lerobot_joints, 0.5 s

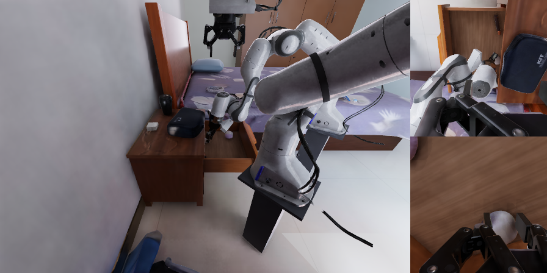R joints 43 59 -2 -101 -26 172 49, 485 136 -139, 22 8 -97, -31 95 0, 40. L joints -17 -52 9 -147 1 103 33, 311 253 401, 12 -12 -99, 71 70 0, 89. Camera -135 791 484, 59 -58 -55, -70 -71 0
{"right_j1.pos": 42.7, "right_j2.pos": 58.7, "right_j3.pos": -2.0, "right_j4.pos": -101.4, "right_j5.pos": -26.2, "right_j6.pos": 171.9, "right_j7.pos": 48.6, "right_grip.pos": 45, "left_j1.pos": -17.2, "left_j2.pos": -52.4, "left_j3.pos": 8.9, "left_j4.pos": -147.3, "left_j5.pos": 1.4, "left_j6.pos": 103.4, "left_j7.pos": 32.7, "left_grip.pos": 100}

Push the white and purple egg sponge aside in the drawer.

{"right_j1.pos": 24.8, "right_j2.pos": 40.8, "right_j3.pos": 10.5, "right_j4.pos": -124.6, "right_j5.pos": -25.6, "right_j6.pos": 159.0, "right_j7.pos": 27.4, "right_grip.pos": 45, "left_j1.pos": -17.2, "left_j2.pos": -52.4, "left_j3.pos": 8.9, "left_j4.pos": -147.3, "left_j5.pos": 1.4, "left_j6.pos": 103.4, "left_j7.pos": 32.7, "left_grip.pos": 100}
